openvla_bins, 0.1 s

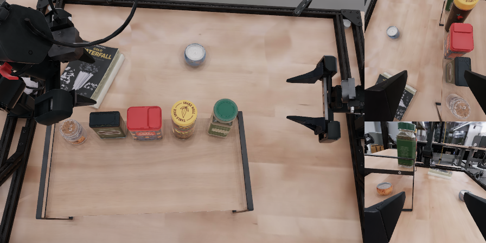R 246 -50 648, -99 -3 14, 6 -98 21, 80. L -168 -74 521, 52 20 83, 13 94 -31, 79. Camera 751, 1 -33 -94

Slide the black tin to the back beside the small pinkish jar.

128 128 128 128 128 128 255 126 121 129 128 130 125 254
